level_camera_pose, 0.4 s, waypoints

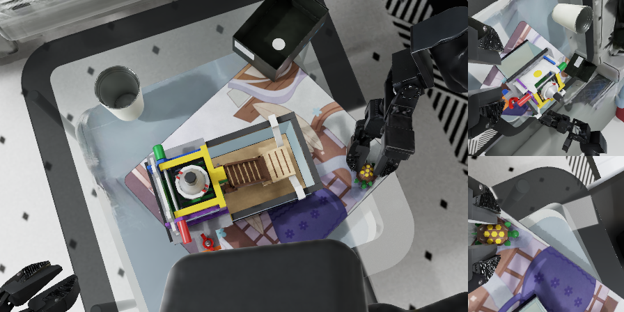R 268 1145 223, -10 86 -49, -98 -1 19, 25. L -263 909 9, 62 53 58, 78 -49 -39, 29. Camera 1174, 0 98 21, 100 0 0
R567786306490586451402499519025 L434727252562553558578451461029

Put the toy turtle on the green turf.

R556754306474589463419501559000
